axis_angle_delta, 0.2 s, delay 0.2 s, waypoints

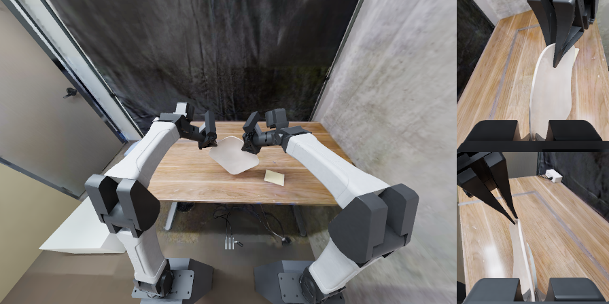R 449 -43 228, 43 74 -52, 89 -44 11, 4. L 473 96 235, 33 -74 -59, -93 -14 -35, 5. Camera 30 15 650, 69 3 -72, 2 -100 -2

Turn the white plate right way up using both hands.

right position: 0.0 -1.5 -0.5; rotation: 0.37 0.51 -0.77 23.3; gripper: 0.0
left position: -0.6 1.4 0.2; rotation: -0.11 0.70 0.71 14.5; gripper: 0.0
